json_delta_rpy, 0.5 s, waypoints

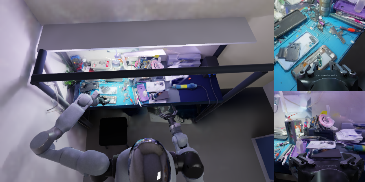R 415 -211 121, 95 16 -28, 16 -99 -3, 102. L 513 259 57, 35 -40 -85, -75 -66 0, 32. Camera 9 39 1302, 42 -2 -91, -5 -100 0

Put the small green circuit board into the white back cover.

{"left": {"position": {"x": 14.7, "y": 6.4, "z": -9.0}, "rotation": {"roll": -0.2, "pitch": -0.3, "yaw": -6.4}}}
